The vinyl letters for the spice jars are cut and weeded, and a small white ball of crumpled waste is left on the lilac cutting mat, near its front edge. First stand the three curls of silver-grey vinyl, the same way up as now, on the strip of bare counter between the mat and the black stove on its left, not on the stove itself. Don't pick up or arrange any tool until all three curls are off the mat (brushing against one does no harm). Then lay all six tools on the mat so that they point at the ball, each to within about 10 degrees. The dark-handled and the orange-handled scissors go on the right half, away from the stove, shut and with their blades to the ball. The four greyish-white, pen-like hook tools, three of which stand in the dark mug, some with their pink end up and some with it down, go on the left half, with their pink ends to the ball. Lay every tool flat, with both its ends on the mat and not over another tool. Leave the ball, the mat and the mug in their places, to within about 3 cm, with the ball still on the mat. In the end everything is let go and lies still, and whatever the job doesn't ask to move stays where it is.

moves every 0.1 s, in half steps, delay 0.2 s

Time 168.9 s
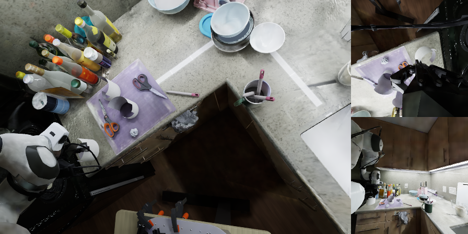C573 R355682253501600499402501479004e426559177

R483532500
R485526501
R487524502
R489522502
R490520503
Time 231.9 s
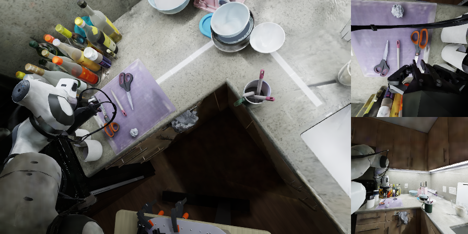C573 R357691294500600500420500440022e418579201

R506486466
R506488470
R506488472
R506490472
R507490475
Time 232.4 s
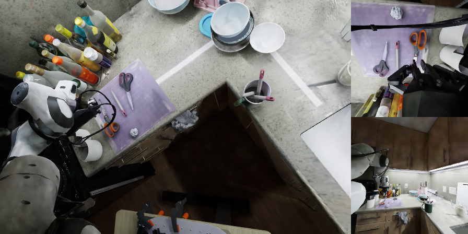C573 R357691293499600500420500440022e418578200

R507494481
R507498487
R504502495
R502504501
R501504504
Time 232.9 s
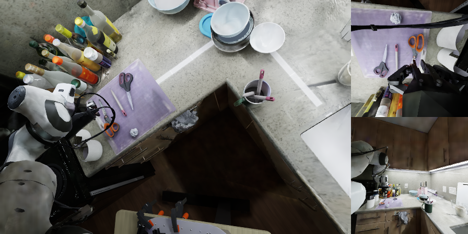C573 R358689289500600500420500440022e419575198

R500502506
R498502506
R498502506
R496502505
R496502505
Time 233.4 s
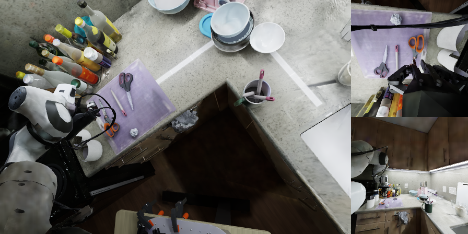C573 R358689289500600500420500440022e419575198

R496502505
R496502505
R496528505500498500526
R496556505500498500526
R496554505500498500522
R499564504499498497514
R501560504501496498505
R502556507
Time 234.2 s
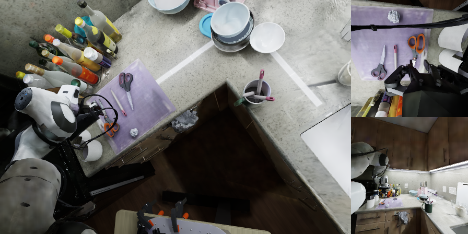C573 R358696289499600499420499440048e419577200

R504540508
R506536508
R506530508501496496500
R507528509502496494500
R507526509504496495500
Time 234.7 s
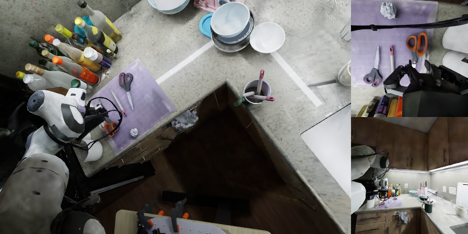C573 R357704288498600499420498440048e418581203

R507526511504496495500
R509526512504496495500
R509526512504496495500
R509522512504496495500
R509516512504494495500
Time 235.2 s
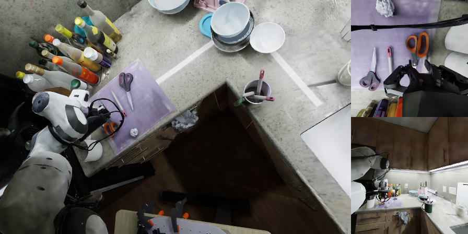C573 R357708288498600498420497440048e417583204

R510510512504494495500
R510506512504494495500
R510504512504494495500
R510504512505494493500
R507504511504496495500
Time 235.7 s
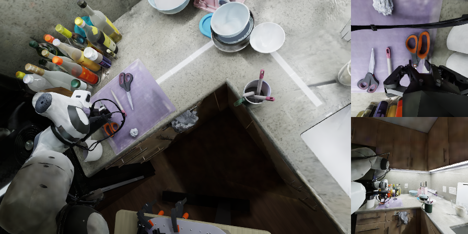C573 R357709288498600498420497440048e417583204

R504504508
R499504504
R497502501
R496502501
hold
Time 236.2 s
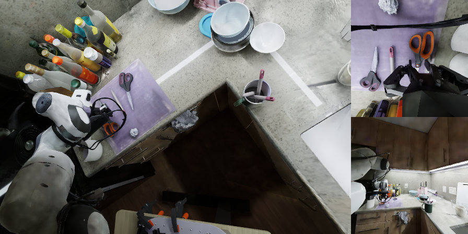C573 R358710289500600500421500438048e417584205

hold
hold
hold
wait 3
R501498498498500499460
R501498498498500499460
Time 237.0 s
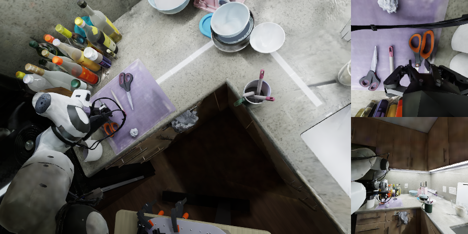C573 R358710290500600500421500438048e416584204

R501498498498500499460
R501500498498500499465
R501500498498500499474
R501500498498500499477
R501500498498500499477
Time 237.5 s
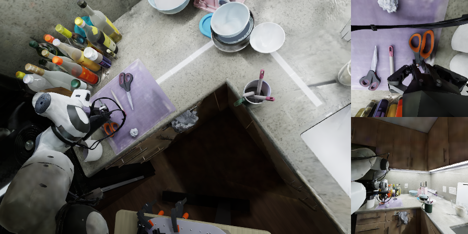C573 R358710290500600500421500438023e416584205

R501500498498500499477
hold
hold
hold
hold
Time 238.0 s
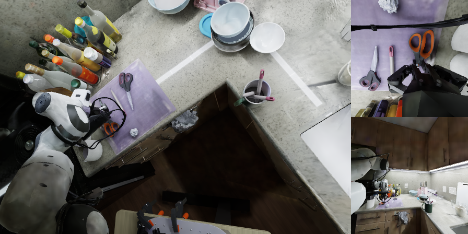C573 R358710290501600500421500438023e416584204

R503456499499496502490
R504412501499492502490
R513408505499476502490
R524412509501462503490
R533440508499452502490
R540468508499448502490
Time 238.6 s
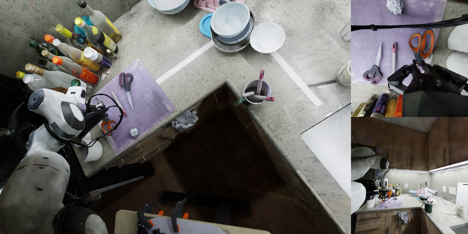C573 R358701292501600500427501432023e418582204

R542484509500446500490
R541490510500444500490
R539492510500444500490
R537492509500444500490
R535494510502444501490
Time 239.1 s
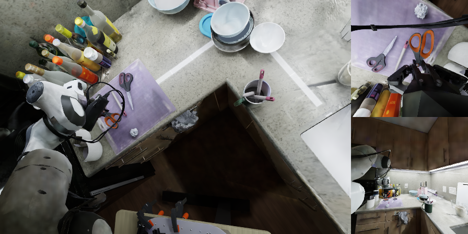C573 R365697295501600499453500412023e422580204

R534494512502444501490
R534496512502444501490
R534498512502442501490
R534498512499442502490
R533498514499442502490
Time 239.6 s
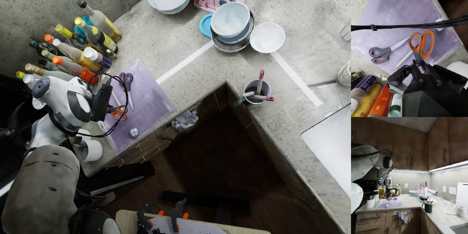C573 R371697298501600500485500401023e426580205

R533498516501444503490
R530498517502444501490
R527496518502444501490
R527496518502444501490
R527496520501442503490
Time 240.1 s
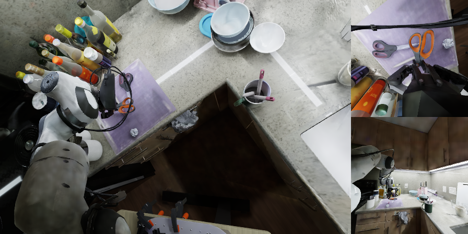C573 R378697301501600499519499402023e430580207

R526496522501442503490
R528496523501442503490
R528496523501444503490
R526496522501444503490
R524496521501444503490
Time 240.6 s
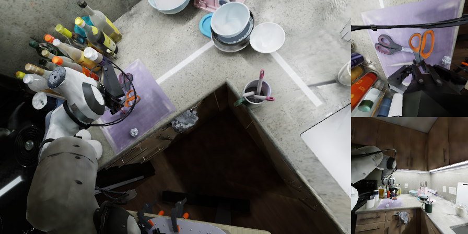C573 R384697304501600499551499414023e434581208

R524496521502442501490
R524496521502442501490
R524496523501442503490
R524496523501442503490
R524498523501444503490
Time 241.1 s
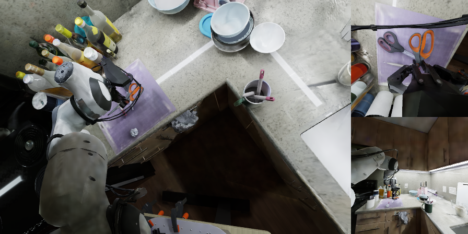C573 R390697307501600499577499436023e438583210

R524498523501444503490
R522498523501442503490
R522496523501442503490
R522500523501442503490
R522502523501442503490
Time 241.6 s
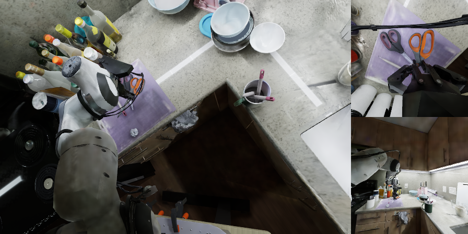C573 R396697311501600499594499466023e442585211

R519520519501448503490
R515534518501454503490
R505536515501464503490
R496536511501476504490
R490532511502486505490
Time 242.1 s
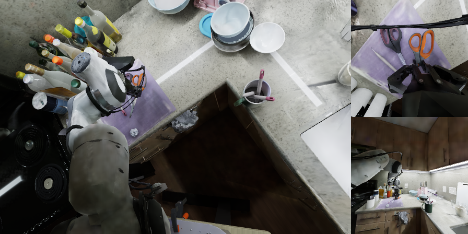C573 R402701313502600499600498495023e445588213

R486526510504492506490
R485520512505494504490e517520511
R485518512507494505490e519520511
R485516512507496505490
R488516510504500506490
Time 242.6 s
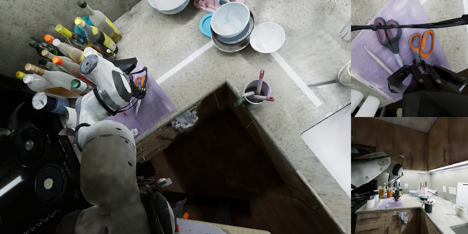C573 R403707313502600498600498500023e446592216

R486516510504500506490
R483510511505500504490
R481504510507500505490
R482504508505500504490
R483502507505500504490
